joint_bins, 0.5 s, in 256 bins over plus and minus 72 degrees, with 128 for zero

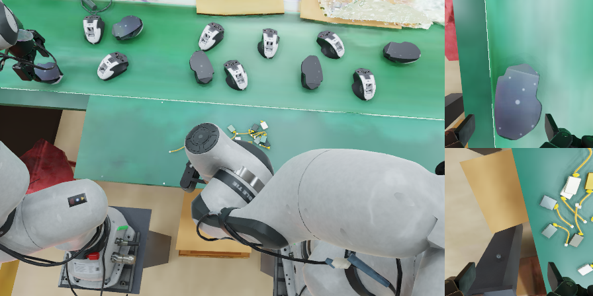R joints 46 -14 18 -167 7 139 -20, 126 -68 88, -12 -21 -97, 97 -25 -6, 89. L joints 25 22 4 -123 -2 143 -58, 492 580 76, -2 -1 -100, 100 -3 -2, 89. Camera -28 -47 975, 31 2 -95, 8 -100 0

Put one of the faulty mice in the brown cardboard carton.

150 161 125 134 90 161 183 255 128 127 128 127 129 129 128 255
